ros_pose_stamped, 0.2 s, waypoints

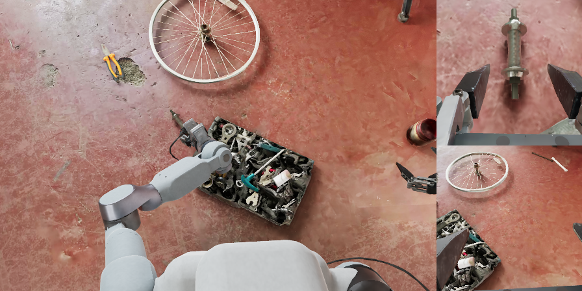R 299 -464 539, 77 28 -58, 35 -94 1, 101. L 537 150 82, 56 37 -74, 56 -83 0, 58. Camera 120 47 1452, 24 -1 -97, -5 -100 0
right_pose: {position: {x: 0.2994, y: -0.4635, z: 0.5392}, orientation: {x: -0.873, y: -0.159, z: -0.454, w: 0.078}}
right_gripper: {position: 0.1014}
left_pose: {position: {x: 0.5367, y: 0.1500, z: 0.0817}, orientation: {x: -0.892, y: -0.275, z: -0.344, w: 0.104}}
left_gripper: {position: 0.0576}

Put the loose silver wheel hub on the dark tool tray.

left_pose: {position: {x: 0.5370, y: 0.1518, z: 0.0806}, orientation: {x: -0.892, y: -0.276, z: -0.344, w: 0.104}}
left_gripper: {position: 0.0579}
